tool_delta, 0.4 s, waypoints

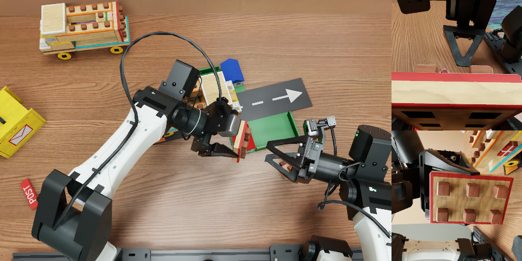R 163 664 189, -93 18 33, 18 98 -1, 93. L 94 689 223, 87 41 -27, -28 -4 -96, 63. Camera 899, 0 94 34, 100 0 0

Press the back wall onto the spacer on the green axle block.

R492508503500498506501 L507505498497508505460
